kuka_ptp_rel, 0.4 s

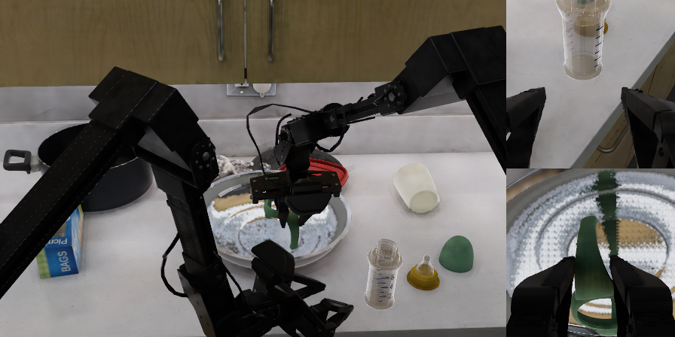R joints 25 50 -19 -6 48 -157, 527 -73 91, 20 0 -98, -9 100 -2, 24. L joints -46 56 22 10 -66 0, 351 -119 72, 55 -80 -25, -82 -57 0, 56. Camera -293 24 670, 87 -3 -49, -3 -100 0

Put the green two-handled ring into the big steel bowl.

R: PTP_REL {A1 0.22, A2 2.37, A3 -1.51, A4 -0.14, A5 -0.83, A6 0.37}
R: GRIP(0.0)
L: PTP_REL {A1 0.00, A2 -0.02, A3 0.02, A4 0.15, A5 -0.05, A6 -0.24}
L: GRIP(56.7)
